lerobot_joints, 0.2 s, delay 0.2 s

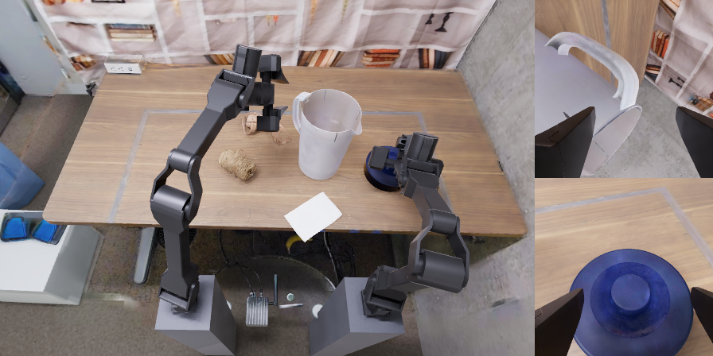R joints -15 80 45 -3 0 0, 384 -352 133, 76 -20 -62, -26 -97 0, 77. L joints -21 109 108 -35 22 -106, 475 -5 289, 56 -62 -55, 70 0 71, 58. Camera -187 39 913, 53 0 -84, 1 -100 1
{"right_j1.pos": -14.9, "right_j2.pos": 80.4, "right_j3.pos": 44.6, "right_j4.pos": -2.8, "right_j5.pos": 0.2, "right_j6.pos": 0.2, "right_grip.pos": 89, "left_j1.pos": -21.3, "left_j2.pos": 108.8, "left_j3.pos": 107.7, "left_j4.pos": -35.1, "left_j5.pos": 22.4, "left_j6.pos": -106.0, "left_grip.pos": 67}

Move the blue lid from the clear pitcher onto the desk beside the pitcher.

{"right_j1.pos": -14.8, "right_j2.pos": 78.5, "right_j3.pos": 44.8, "right_j4.pos": -4.2, "right_j5.pos": 0.2, "right_j6.pos": 0.4, "right_grip.pos": 88, "left_j1.pos": -20.8, "left_j2.pos": 107.8, "left_j3.pos": 107.2, "left_j4.pos": -35.5, "left_j5.pos": 22.8, "left_j6.pos": -105.9, "left_grip.pos": 69}
